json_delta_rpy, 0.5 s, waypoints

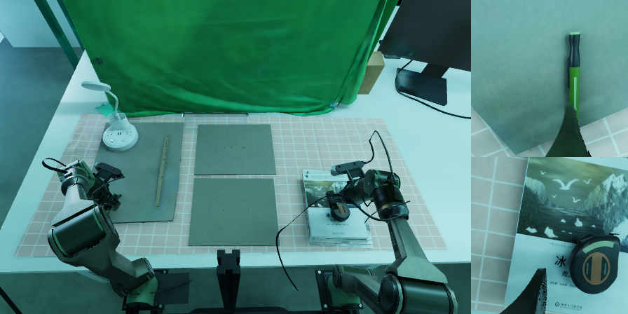R 229 -319 142, 26 -1 -97, 20 -98 7, 99. L 233 445 80, 7 2 -100, -42 -91 -4, 52. Camera -135 33 908, 56 -1 -83, 1 -100 1

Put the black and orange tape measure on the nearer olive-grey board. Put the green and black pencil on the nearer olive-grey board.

{"right": {"position": {"x": -9.8, "y": -8.7, "z": -7.0}, "rotation": {"roll": -0.2, "pitch": 1.8, "yaw": -1.4}, "grip": 1.00}, "left": {"position": {"x": -2.7, "y": 12.1, "z": 0.5}, "rotation": {"roll": 2.3, "pitch": -0.8, "yaw": 0.9}, "grip": 0.51}}
